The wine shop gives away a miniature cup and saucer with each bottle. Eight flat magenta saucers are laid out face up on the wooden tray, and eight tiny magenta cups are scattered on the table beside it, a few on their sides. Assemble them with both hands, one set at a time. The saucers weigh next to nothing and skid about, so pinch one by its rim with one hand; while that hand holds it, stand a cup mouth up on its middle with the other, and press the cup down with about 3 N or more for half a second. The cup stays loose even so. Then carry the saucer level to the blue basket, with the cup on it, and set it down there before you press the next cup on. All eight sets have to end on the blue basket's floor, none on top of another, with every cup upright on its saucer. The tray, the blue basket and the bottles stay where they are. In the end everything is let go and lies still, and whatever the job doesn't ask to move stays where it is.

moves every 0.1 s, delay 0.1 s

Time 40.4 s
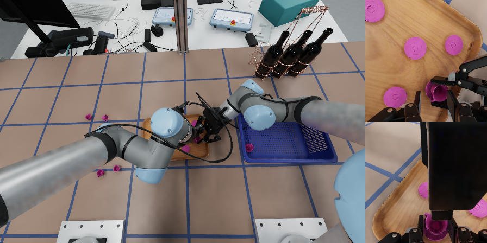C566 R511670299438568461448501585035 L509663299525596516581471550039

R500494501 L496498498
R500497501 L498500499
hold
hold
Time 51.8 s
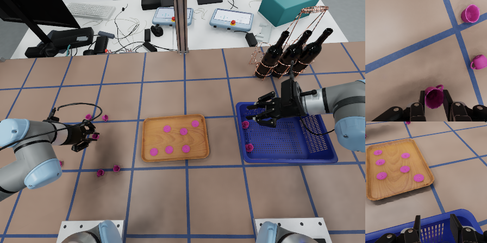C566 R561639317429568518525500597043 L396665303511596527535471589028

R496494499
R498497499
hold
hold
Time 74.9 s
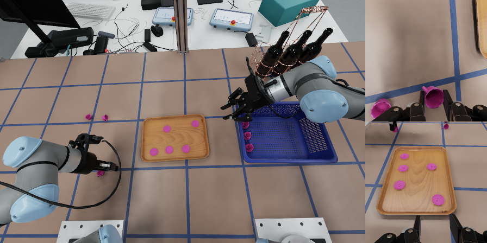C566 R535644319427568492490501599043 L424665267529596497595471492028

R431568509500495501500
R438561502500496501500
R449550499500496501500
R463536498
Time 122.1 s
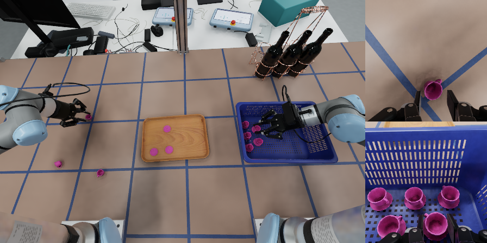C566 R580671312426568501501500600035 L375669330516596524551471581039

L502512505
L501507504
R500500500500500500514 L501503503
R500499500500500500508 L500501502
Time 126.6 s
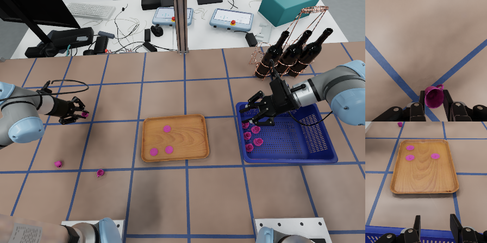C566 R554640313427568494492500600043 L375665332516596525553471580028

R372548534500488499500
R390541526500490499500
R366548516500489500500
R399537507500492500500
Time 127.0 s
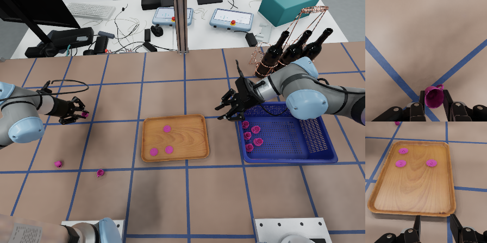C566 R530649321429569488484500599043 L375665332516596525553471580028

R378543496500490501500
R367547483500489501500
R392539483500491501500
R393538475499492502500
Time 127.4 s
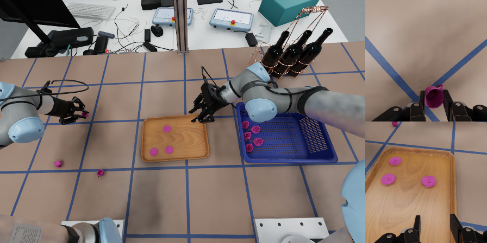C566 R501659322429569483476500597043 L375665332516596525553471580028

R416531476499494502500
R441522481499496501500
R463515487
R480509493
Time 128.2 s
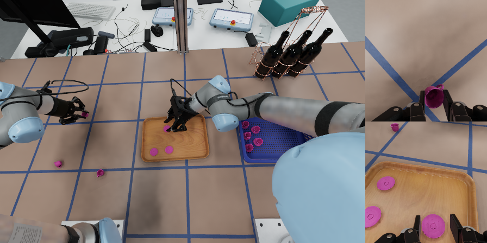C566 R476668315430568478470501595043 L375665332516596525553471580028

hold
hold
R502499501
R502499501
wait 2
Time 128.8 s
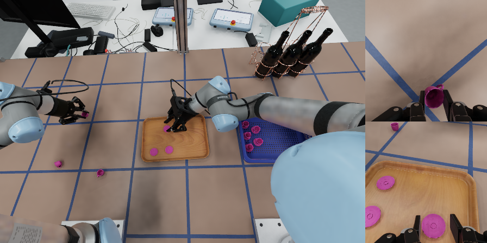C566 R476668315430568478470501595043 L375665332516596525553471580028

hold
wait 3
L512500502500502500490
L543499504500508500490
L587497505500516500490
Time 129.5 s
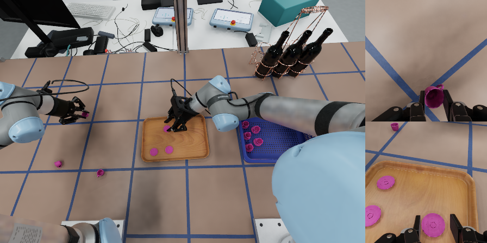C566 R477668315430568478470501595043 L376665332517596524553471579028

L635495501500526500490
L619495499500523500490
L648494488500529500490
L611496487500522500490
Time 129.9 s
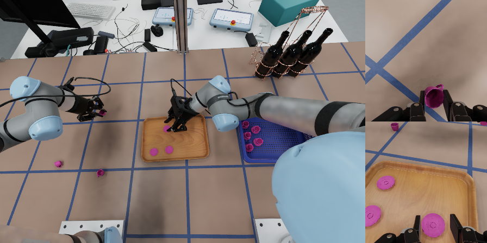C566 R477668315430568478470501595043 L401664333521596521566470569028

L637495473500528500490
L603496476500521501490
L625495461500526501490
L633494449500528501490
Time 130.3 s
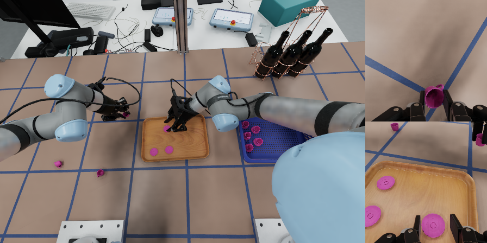C566 R476668315430568478470501595043 L431663329524596517579471554028

L608495456500523500490
L602495451500523500490
L578497459500518500490
L554498469500513500490
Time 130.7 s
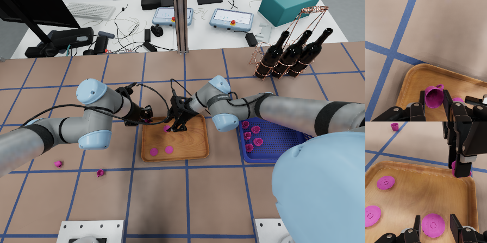C566 R476668315430568478470501595043 L457662319527596512587471539028

L534499480500508500490
L518499489500504500490
L508500495
L503500498
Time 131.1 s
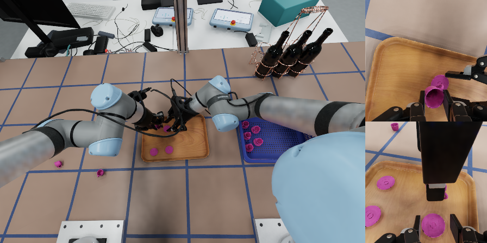C566 R476668315430568478470501595043 L469662312528596509591471530028

L501500499
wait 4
R497505498 L503503501
R495511497 L506506502
R494512497 L507507502
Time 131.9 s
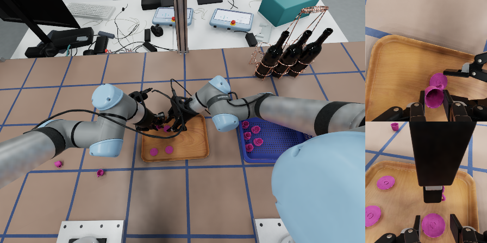C566 R476668315430568478470501595043 L470662312528596509591471529028

R495512497 L509511503
R497510498 L511512504
R498507499 L512514504
R499504499 L514515505
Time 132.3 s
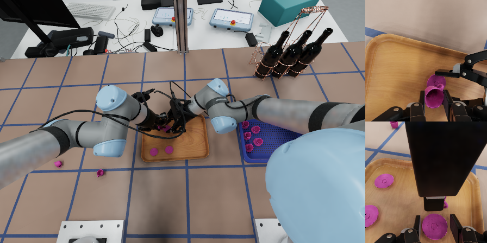C566 R475671314430568478470501595043 L472664312528596509591471529028

R499502499 L514515505
L515515505
L512514504
L509513503
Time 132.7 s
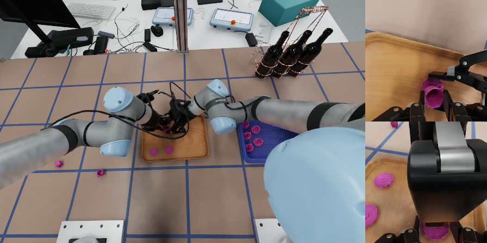C566 R475672314430568478470501595043 L475667313528596509591471529028

R500500500500500500482 L505511502
R500500501500500500482 L503509501
R500500501500500500482 L502507501
L501506501
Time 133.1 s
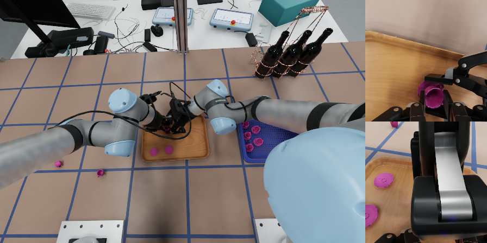C566 R475672314430568478470501595040 L477670314528596509591471529028

R500500501500500500489 L500505500
R500499501500500500491 L500505500
R500499500500500500491 L500504500
R500499500500500500491 L500504500
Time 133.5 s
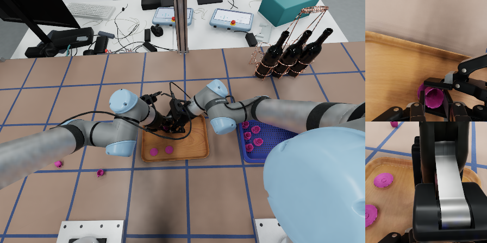C566 R475672314430568478470501595035 L477671314528596509591471529028

L500503500
L500503499
L500503499
L500502499
L500502499
L500502499
L500500499
L500497499
L500497499
L500497499
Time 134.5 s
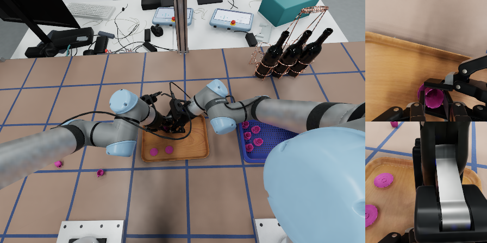C566 R475672314430568477470501595035 L477671314528596509591471529028

L500498500500500500514
L500498500500500500506
L499495500500500500506
L498492500500500500506
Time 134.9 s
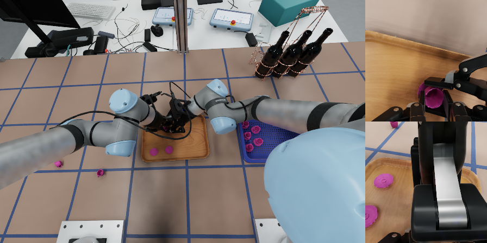C566 R475672314430568478470501595035 L477670314528596509591471529028

L497490500
L495489500
L494490499
L493491499
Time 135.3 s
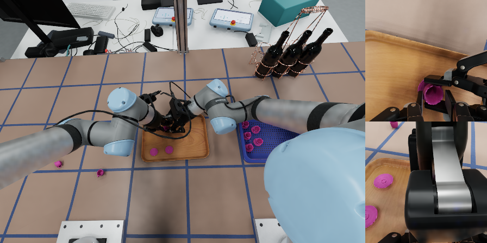C566 R475671314430568478470500595035 L477668314528596509591471530033

L493492499
L493494498500500500505
R500499500 L494494498500500500505
L494495498500500500505
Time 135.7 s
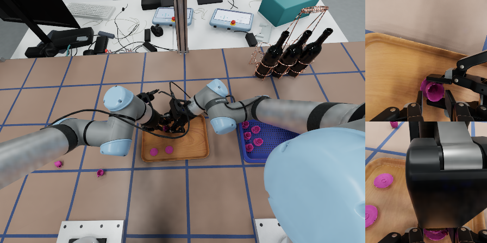C566 R475672314430568478470501595035 L475666313528596509591471530033

R500498500 L495495498500501500505
R500497500 L495496498
R500496501 L496496499
R500496501 L496497499
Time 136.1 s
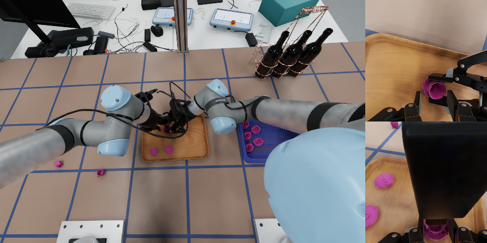C566 R475672314430568477470501595035 L474665313528596509591471529039

R500491501 L494495498
R500486501 L491492497
R500487501 L492493497
R500489501 L494495498
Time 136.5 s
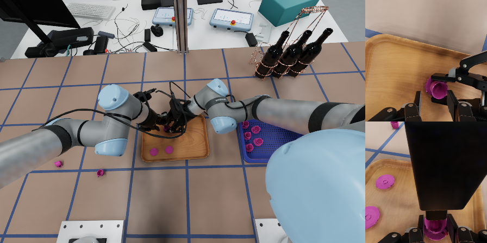C566 R475670314430568477470501595035 L473663313528596509591471529039

R500493501 L496497499
R499495501 L498499499
R499497501
R499498501
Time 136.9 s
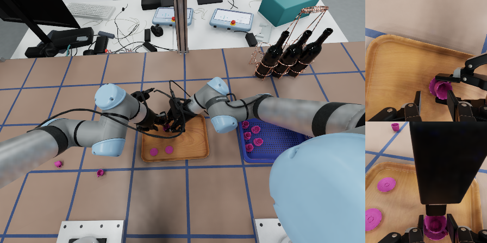C566 R475669314430568477470501595035 L472662312528596509591471529039

hold
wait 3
L496500500
L486500499500501501500
L471499496500503501500
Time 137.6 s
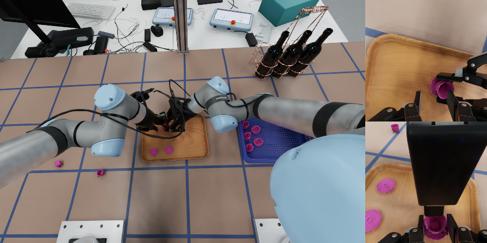C566 R475668314430568478470501595035 L471662312528596509591471529039

L453499491500505502500
L435499485500507503500
L420499477499509504500
L409499469499511504500
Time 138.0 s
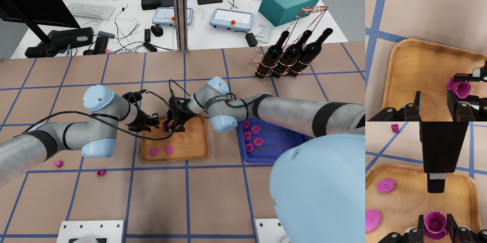C566 R475668314430568478470501595035 L461662310527596508593472525039

L402500459499512504500
L400501450498514503500
L403502442498515502500
L409503435498515501500
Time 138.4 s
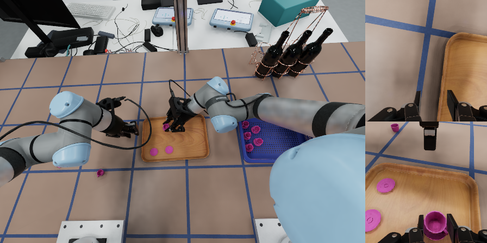C566 R475668314430568478470501595035 L438662302524597505596475516039

L418505430498515499500
L429506428499515498500
L440507428499515497500
L452508432500514496500
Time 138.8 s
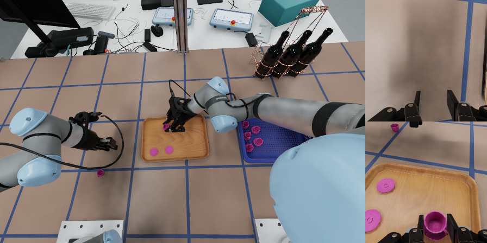C566 R475668314430568478470501595035 L419663288524597501597476506039

L462508438500512496500
L472507446500511496500
L480506456501508497500
L488505468501506497500
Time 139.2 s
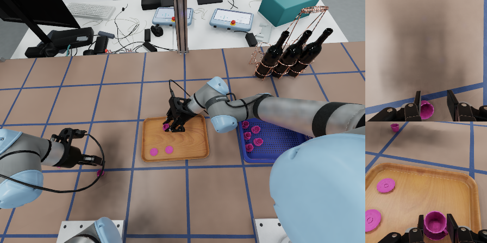C566 R475668314430568478470501595035 L407665271527596498596473494039

L493503479500504498500
L496502488
L498501493
L499501496
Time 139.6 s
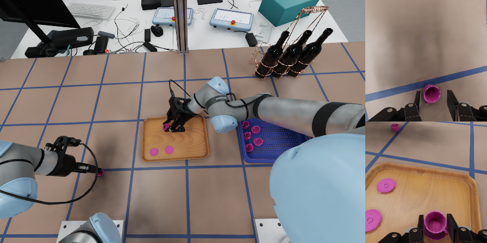C566 R475668314430568478470501595035 L405665265529596497595471490039

L500500498
hold
hold
hold
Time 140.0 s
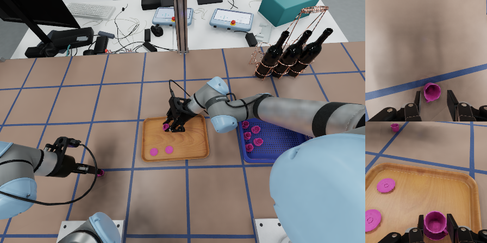C566 R475668314430568478470501595035 L405666264529596497595471490039

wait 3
R505498502
R519493507501500499490
R540485514
R565475519502501497490
R590465521502501496490
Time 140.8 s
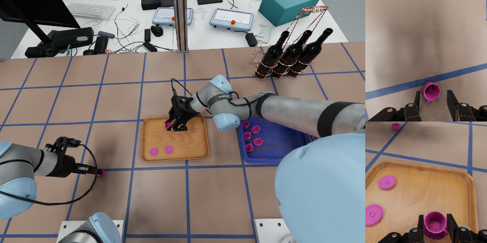C566 R479667315430568478470500595035 L405665264529596496595471490039

R612455517501501496490
R628447509501501496490
R602457503500501497490
R608452492
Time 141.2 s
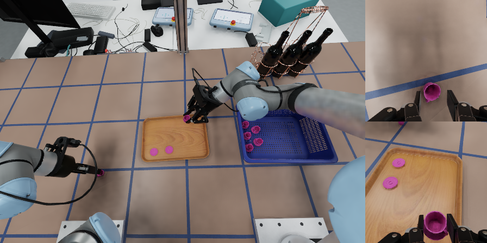C566 R504657320432571480471500596035 L405665264529596496595471490039

R610449480
R617442467499499500490
R591453470
R587451460
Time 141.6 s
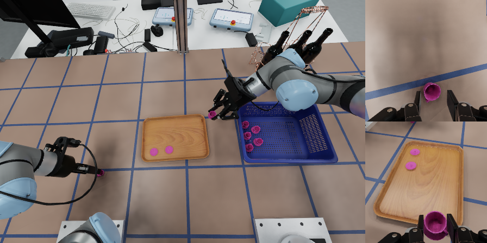C566 R527646318433572480472501596035 L405665264529596496595471490039

R580452453499499503490
R575450447499499504490
R567452445499499505490
R553459450499499505490
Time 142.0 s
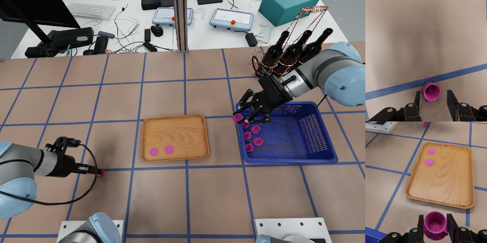C566 R548634309433571479471501596035 L405665264529596497595471490039

R538469460499500504490
R523480473
R513488484
R506494492
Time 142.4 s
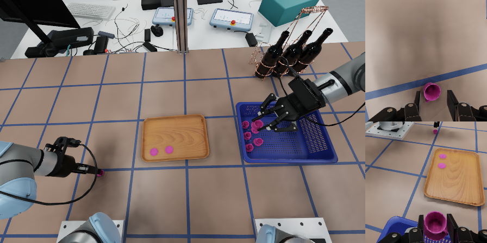C566 R561625297430568478470501595035 L405665264529596497595471490039

R503497496
R501499498
hold
hold
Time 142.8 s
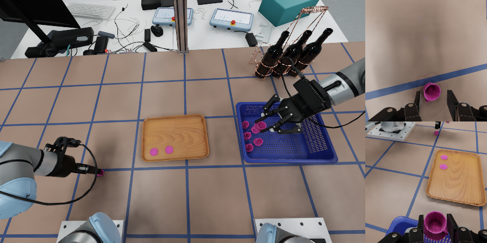C566 R562623295430567478470501595035 L405665264529596497595471490039

R510515502
R535551504
R565596502
R560589501
R573614489
